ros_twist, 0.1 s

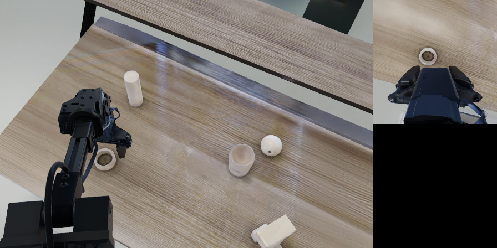R 237 156 83, -2 0 -100, 32 -95 0, 55. Camera -2 -134 810, 42 22 -88, 46 -89 0

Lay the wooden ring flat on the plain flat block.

twist: {linear: {x: 0.000, y: 0.039, z: -0.054}, angular: {x: 0.02, y: -0.03, z: 0.15}}
gripper: {position: 0.056}
